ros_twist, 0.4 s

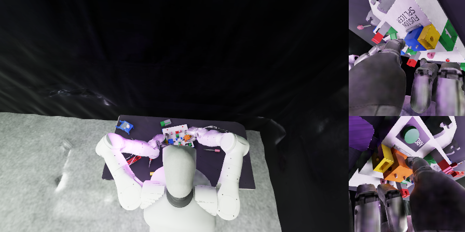R 492 -59 82, -9 24 -97, -96 -30 2, 38, tips -42 -71 201, -38 -118 199, -18 -75 99, 1 -78 91, 19 -87 80. L 440 96 104, 16 -48 -86, 95 32 0, 49, tips -48 68 199, -47 126 200, -17 75 101, 3 76 93, 21 82 84. Camera -86 36 1324, 53 2 -85, 8 -100 2

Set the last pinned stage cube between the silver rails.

right_twist: {linear: {x: -0.001, y: 0.001, z: -0.015}, angular: {x: 0.00, y: 0.00, z: 0.00}}
right_gripper: {position: 0.033}
right_thumb: {thumb_x: 0.000, thumb_y: 0.000, thumb_z: 0.000}
right_index: {index_x: 0.000, index_y: 0.000, index_z: 0.000}
right_middle: {middle_x: 0.000, middle_y: 0.000, middle_z: 0.000}
right_ring: {ring_x: 0.000, ring_y: 0.000, ring_z: 0.000}
right_little: {little_x: 0.000, little_y: 0.000, little_z: 0.000}
left_twist: {linear: {x: 0.000, y: 0.000, z: 0.000}, angular: {x: 0.00, y: 0.00, z: 0.00}}
left_gripper: {position: 0.052}
left_thumb: {thumb_x: 0.000, thumb_y: 0.000, thumb_z: 0.000}
left_index: {index_x: 0.000, index_y: 0.000, index_z: 0.000}
left_middle: {middle_x: 0.000, middle_y: 0.000, middle_z: 0.000}
left_ring: {ring_x: 0.000, ring_y: 0.000, ring_z: 0.000}
left_little: {little_x: 0.000, little_y: 0.000, little_z: 0.000}
